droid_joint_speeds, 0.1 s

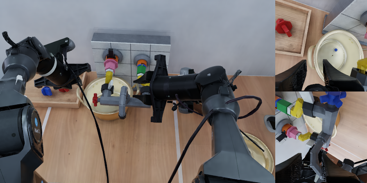R joints -10 72 -48 59 59 45, 285 -18 210, 42 69 -59, -82 2 -57, 33. L joints 13 89 -64 -22 52 12, 353 184 144, 40 -21 -89, 19 -93 30, 29. Camera -133 -41 702, 64 4 -77, 6 -100 0

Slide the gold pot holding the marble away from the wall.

[0.00, -0.01, -0.03, -0.01, 0.02, 0.02, 0.64, 0.01, -0.06, 0.06, -0.05, 0.00, -0.02, 0.70]
